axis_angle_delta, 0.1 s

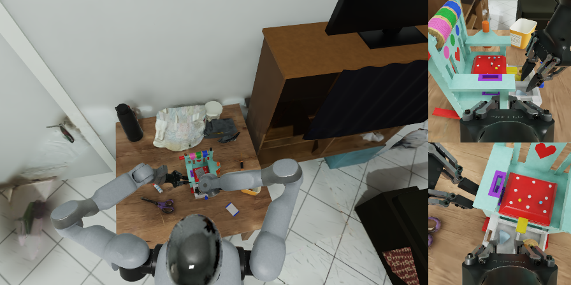R 406 26 79, 26 15 -95, 49 -87 0, 31. L 443 92 109, 19 -72 -67, -97 -26 0, 16. Camera -81 -37 1403, 52 0 -86, 3 -100 2

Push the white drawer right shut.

right position: -1.1 -1.4 1.2; rotation: 0.51 -0.83 0.23 8.3; gripper: 2.6
left position: 0.0 0.0 0.0; gripper: 0.0
